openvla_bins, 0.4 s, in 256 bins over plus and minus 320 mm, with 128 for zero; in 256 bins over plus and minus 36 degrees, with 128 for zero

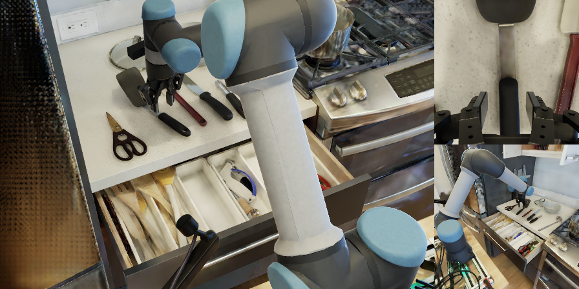R -145 -110 1455, -4 69 72, 75 -46 48, 40. Camera 982, 0 -73 -69

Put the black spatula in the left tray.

129 134 134 128 126 126 120
